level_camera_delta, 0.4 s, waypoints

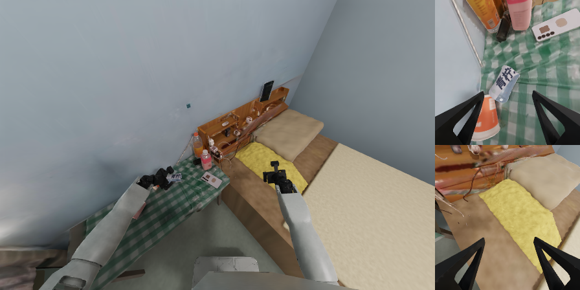R 362 729 435, 9 62 78, 99 -16 2, 89. L -335 772 423, 29 77 57, 65 28 -71, 89. Base. Camera 915, 0 72 69, 100 0 0

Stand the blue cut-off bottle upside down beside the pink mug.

R500500500 L421522508490551518500
